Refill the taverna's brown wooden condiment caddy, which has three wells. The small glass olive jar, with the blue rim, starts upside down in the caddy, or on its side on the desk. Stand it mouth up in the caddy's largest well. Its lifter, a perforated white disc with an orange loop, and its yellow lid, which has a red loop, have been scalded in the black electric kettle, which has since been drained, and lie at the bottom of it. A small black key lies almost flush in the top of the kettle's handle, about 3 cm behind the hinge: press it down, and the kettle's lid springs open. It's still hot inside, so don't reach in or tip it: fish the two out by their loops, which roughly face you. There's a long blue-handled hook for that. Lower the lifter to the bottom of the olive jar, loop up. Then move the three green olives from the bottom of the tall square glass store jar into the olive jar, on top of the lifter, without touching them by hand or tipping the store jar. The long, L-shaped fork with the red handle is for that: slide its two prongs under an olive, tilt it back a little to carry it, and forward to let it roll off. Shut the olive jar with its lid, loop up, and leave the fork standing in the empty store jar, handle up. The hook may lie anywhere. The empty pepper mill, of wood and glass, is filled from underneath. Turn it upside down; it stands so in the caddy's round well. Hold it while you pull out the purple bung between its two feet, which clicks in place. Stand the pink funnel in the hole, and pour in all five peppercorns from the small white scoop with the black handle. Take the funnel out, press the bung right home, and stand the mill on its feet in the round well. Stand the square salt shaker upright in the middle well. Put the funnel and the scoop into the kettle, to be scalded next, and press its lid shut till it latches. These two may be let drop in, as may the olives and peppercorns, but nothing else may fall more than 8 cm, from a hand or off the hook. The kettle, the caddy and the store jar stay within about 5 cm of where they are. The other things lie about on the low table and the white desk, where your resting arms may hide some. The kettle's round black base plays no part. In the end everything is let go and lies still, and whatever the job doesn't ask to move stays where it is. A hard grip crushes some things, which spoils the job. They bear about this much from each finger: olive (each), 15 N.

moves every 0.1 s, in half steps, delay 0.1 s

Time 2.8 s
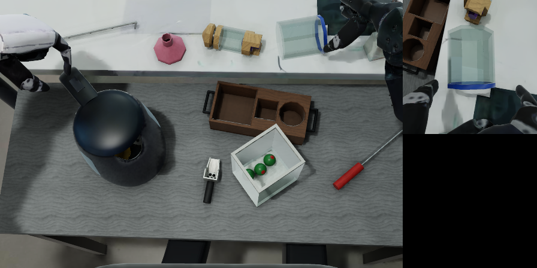C571 R539695363457590500490495599089e569669278 L430673333510595469569516570032e383646271

L500520500e486470495
Re482508499 L492520498498500506500
Re480508499 L492512500
R494502498 L498514500
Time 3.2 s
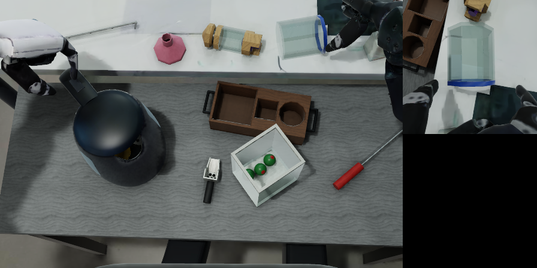C571 R540694364458591501490494599089e568669278 L431677333509594468570517570032e382643271

R498504498 L498514500498502502500e496486500
R504502500 L498510500e496484500
R504500500 L494504498
L496496500
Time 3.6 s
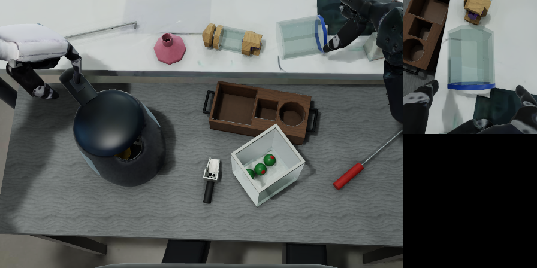C571 R539695363457590500490495599089e567670278 L431680333508594467570519569032e382642271

L498496500
hold
hold
hold
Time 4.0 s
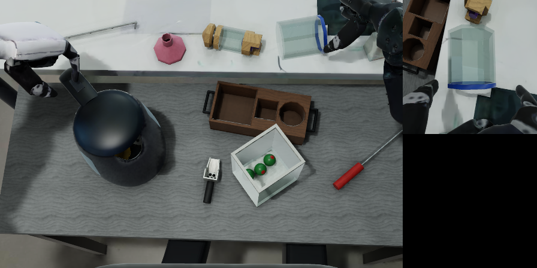C571 R539695363457590500490495599089e567670277 L430679333508594467570518569032e382642271

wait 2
L496506498
L494510496
L494514496
L496516496
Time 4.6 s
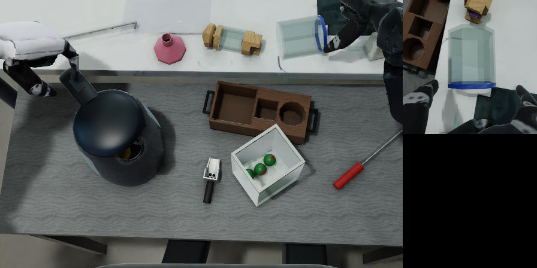C571 R540695363457590500490495599089e567670277 L430679333508594468570517569032e382642271

L498518498
L498520498
L500520498e498496498
L500520498e496496498
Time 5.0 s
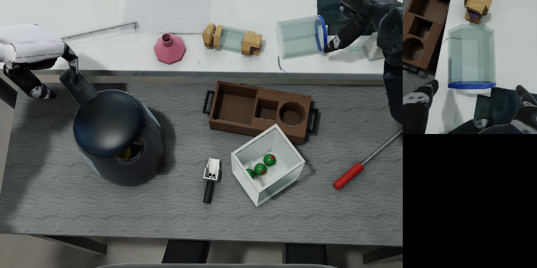C571 R540695363457590500490495599089e567670277 L429681333508595468570517569032e381642270

L496522496
L498524496
L498522496
L498520494
